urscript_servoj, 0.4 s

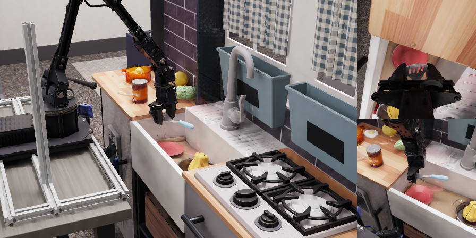R joints 9 20 33 -3 33 80, 289 41 141, 8 -3 -100, 93 36 6, 35. Camera -195 -1134 697, 37 83 -41, 91 -41 0
servoj([0.1516, 0.3501, 0.5753, -0.0449, 0.5680, 1.3926])
rq_move(89)

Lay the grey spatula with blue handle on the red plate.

servoj([0.1288, 0.6145, 0.5146, -0.0626, 0.4357, 1.3855])
rq_move(255)
